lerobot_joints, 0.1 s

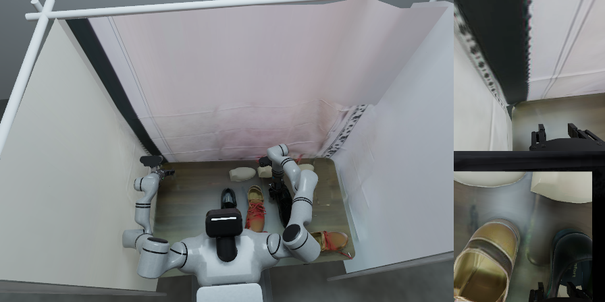R joints 58 92 -126 -36 -107 -91 182, 309 -281 73, -30 -6 -95, 21 -98 0, 40. L joints -23 -105 80 91 150 78 -185, 470 280 152, 55 -9 -83, -15 -99 1, 42. Camera -141 -5 1459, 47 -2 -88, -8 -100 -2
{"right_j1.pos": 57.9, "right_j2.pos": 92.4, "right_j3.pos": -126.1, "right_j4.pos": -36.4, "right_j5.pos": -106.7, "right_j6.pos": -90.8, "right_j7.pos": 181.6, "right_grip.pos": 61, "left_j1.pos": -23.4, "left_j2.pos": -105.4, "left_j3.pos": 79.9, "left_j4.pos": 90.8, "left_j5.pos": 149.9, "left_j6.pos": 77.6, "left_j7.pos": -184.5, "left_grip.pos": 63}

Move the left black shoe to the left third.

{"right_j1.pos": 57.3, "right_j2.pos": 93.2, "right_j3.pos": -126.5, "right_j4.pos": -35.8, "right_j5.pos": -107.1, "right_j6.pos": -89.7, "right_j7.pos": 181.3, "right_grip.pos": 62, "left_j1.pos": -23.4, "left_j2.pos": -105.4, "left_j3.pos": 79.9, "left_j4.pos": 90.8, "left_j5.pos": 149.9, "left_j6.pos": 77.6, "left_j7.pos": -184.5, "left_grip.pos": 62}
